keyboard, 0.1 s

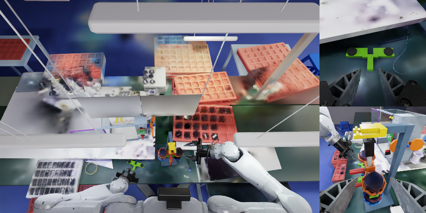R 157 1000 277, -86 49 16, 18 -2 98, 54. L -170 1225 197, 16 82 56, 96 0 -27, 30. Camera 1284, 1 87 49, 100 -1 0

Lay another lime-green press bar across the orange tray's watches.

R> x1 L> d1 f10 w5
